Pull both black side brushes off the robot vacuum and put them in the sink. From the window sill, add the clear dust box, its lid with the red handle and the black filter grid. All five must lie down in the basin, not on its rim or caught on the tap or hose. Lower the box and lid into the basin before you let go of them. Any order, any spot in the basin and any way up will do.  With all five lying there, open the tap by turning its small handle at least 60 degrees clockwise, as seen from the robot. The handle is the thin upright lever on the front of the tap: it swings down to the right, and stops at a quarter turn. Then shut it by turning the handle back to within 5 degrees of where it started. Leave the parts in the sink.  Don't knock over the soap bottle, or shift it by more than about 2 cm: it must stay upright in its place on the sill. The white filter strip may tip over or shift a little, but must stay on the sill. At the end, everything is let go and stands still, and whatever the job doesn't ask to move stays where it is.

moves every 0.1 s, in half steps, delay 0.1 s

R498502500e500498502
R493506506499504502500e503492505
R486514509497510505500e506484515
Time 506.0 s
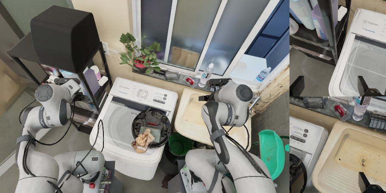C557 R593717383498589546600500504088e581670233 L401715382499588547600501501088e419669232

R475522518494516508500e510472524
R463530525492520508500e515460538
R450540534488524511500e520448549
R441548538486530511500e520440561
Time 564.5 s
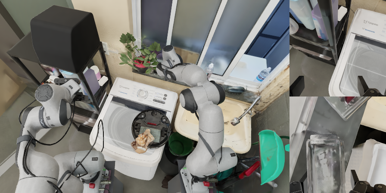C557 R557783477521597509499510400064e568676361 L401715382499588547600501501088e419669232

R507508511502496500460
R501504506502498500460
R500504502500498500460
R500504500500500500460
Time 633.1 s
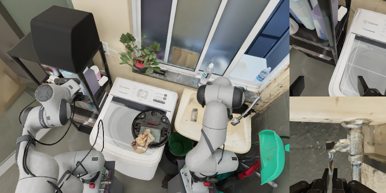C557 R709786399599510494506500600009e592679364 L401715382499588547600501501088e419669232

R448506504
R448506504
R448506504
R448506504
R448506504
R448506504
R468502503
R488498503
R488498503494500501517
R488498503494500501517
R488498503494500501517
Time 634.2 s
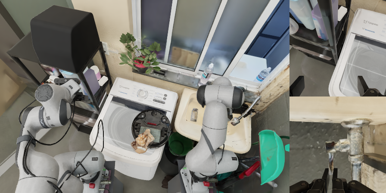C557 R708786399599510494506500600014e592679364 L401715382499588547600501501088e419669232

R490498500494500501507
R495496495
R496496493
R498496492
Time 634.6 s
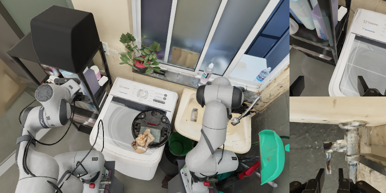C557 R707787401599510495505502600026e591679364 L401715382499588547600501501088e419669232

R498496492
R498496492
R499496494
R499496494
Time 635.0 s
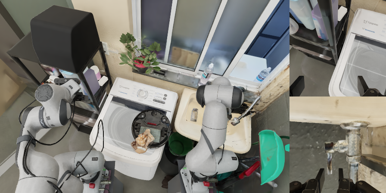C557 R707787400599510494506503600026e591679364 L401715382499588547600501501088e419669232

R469492499
R441490501
R421488506
R434488507
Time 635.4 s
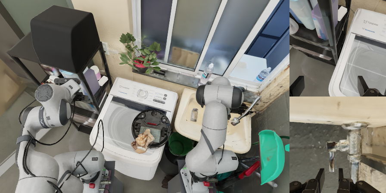C557 R702786400599511493507503600026e589678363 L401715382499588547600501501088e419669232

R441488503500500498524
R452486499500500498524
R458486497500500498521
R463486498500500498511
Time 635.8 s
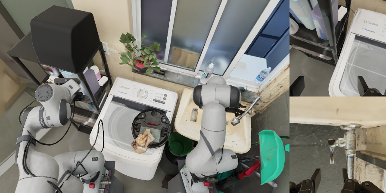C557 R694785401599511493506503600044e585675362 L401715382499588547600501501088e419669232

R467488499
R473488500
R477490499
R480490501
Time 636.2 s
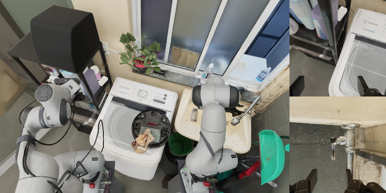C557 R689784401599511493506503600051e583673361 L401715382499588547600501501088e419669232

R480490501
R480490501
R484492502
R490492502
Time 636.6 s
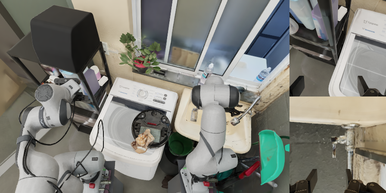C557 R686784401599511493507503600051e582673360 L401715382499588547600501501088e419669232

R496494501
R498494500
R498494500
R499494502
R499496502
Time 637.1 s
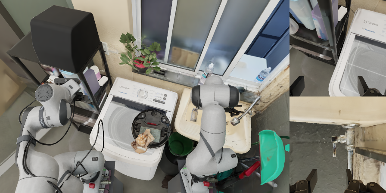C557 R686783401599511493507503600051e582672360 L401715382499588547600501501088e419669232

hold
hold
hold
hold
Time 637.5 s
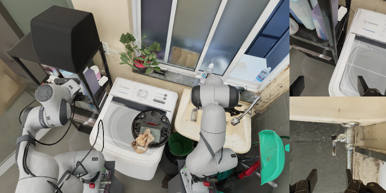C557 R686783401599510493506503600051e581672360 L401715382499588547600501501088e419669232

hold
hold
hold
hold
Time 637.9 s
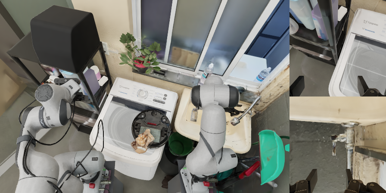C557 R686783401599510493506503600051e581672360 L401715382499588547600501501088e419669232

hold
hold
hold
hold
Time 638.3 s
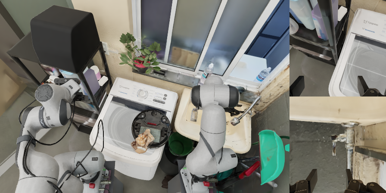C557 R686783401599510493506503600051e581672360 L401715382499588547600501501088e419669232

hold
hold
hold
hold
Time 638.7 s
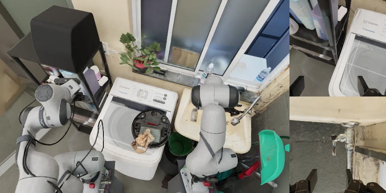C557 R686783401599510493506503600051e581672360 L401715382499588547600501501088e419669232

done
